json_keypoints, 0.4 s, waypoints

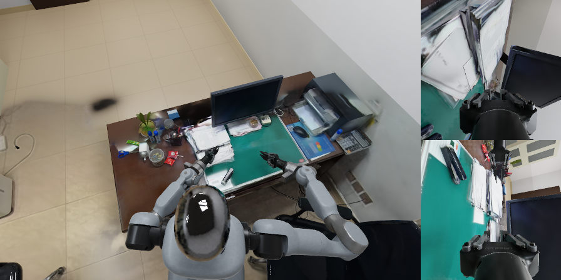R 527 -304 171, 63 66 -40, 40 17 90, 22. L 577 -35 128, 82 -51 -26, 40 17 90, 21. Camera -110 -22 1357, 52 2 -86, 5 -100 0
{"right": {"points": [450.5, -383.3, 218.8, 518.4, -307.3, 151.9, 534.9, -300.4, 189.7]}, "left": {"points": [478.8, 26.2, 159.5, 585.1, -31.8, 146.4, 568.5, -38.9, 109.1]}}

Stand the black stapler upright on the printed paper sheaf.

{"right": {"points": [450.6, -383.4, 218.7, 518.4, -307.4, 151.9, 535.0, -300.5, 189.8]}, "left": {"points": [451.3, 19.5, 165.3, 553.7, -56.4, 164.5, 530.9, -37.9, 83.9]}}
